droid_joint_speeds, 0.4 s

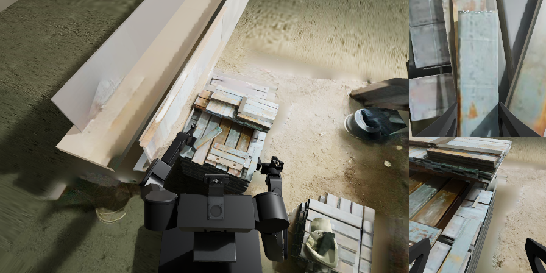R joints 16 15 -13 -113 -20 5 31, 378 -324 109, 94 -1 -35, -1 -100 -1, 99. L joints 33 -19 -37 75 33 -1 -67, 532 138 28, 38 -21 -90, -48 -88 0, 42. Camera -163 41 1288, 50 1 -86, 2 -100 1

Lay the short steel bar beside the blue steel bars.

[0.00, 0.00, 0.00, 0.00, 0.00, 0.00, 0.00, 0.01, 0.01, 0.00, -0.01, 0.00, 0.01, -0.01, -0.02, 0.73]
